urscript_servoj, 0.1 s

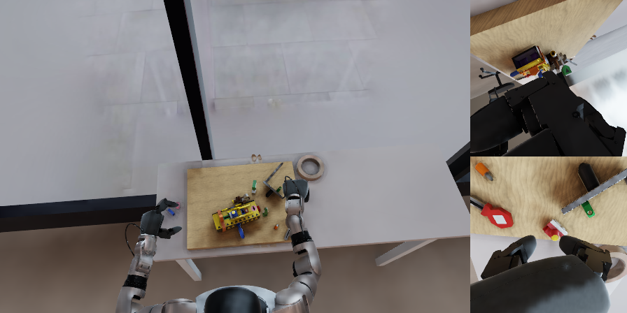R joints -38 -30 19 27 -68 16 27, 391 -223 82, 5 -16 -99, 99 16 2, 30, tips -12 57 127, -13 96 125, -47 34 57. L joints -2 58 -9 -5 -13 -1 7, 312 188 156, 27 -88 -38, 90 10 42, 63, tips 31 40 121, 33 113 127, 51 33 44. Camera -41 -21 1173, 49 0 -87, -3 -100 -2
servoj([-0.6571, -0.5190, 0.3304, 0.4738, -1.1879, 0.2869, 0.4656]) # right
rq_move(174) # right
set_thumb([-0.012, 0.057, 0.127]) # right
set_index([-0.013, 0.096, 0.125]) # right
set_middle([-0.047, 0.034, 0.057]) # right
servoj([-0.0347, 1.0147, -0.1535, -0.0911, -0.2252, -0.0112, 0.1198]) # left
rq_move(86) # left
set_thumb([0.031, 0.040, 0.121]) # left
set_index([0.033, 0.113, 0.127]) # left
set_middle([0.051, 0.033, 0.044]) # left

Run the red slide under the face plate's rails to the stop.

servoj([-0.7204, -0.4917, 0.3796, 0.5866, -1.2494, 0.3069, 0.4420]) # right
rq_move(182) # right
set_index([-0.013, 0.097, 0.125]) # right
servoj([-0.0224, 1.0166, -0.1529, -0.0918, -0.2209, -0.0142, 0.1226]) # left
rq_move(92) # left
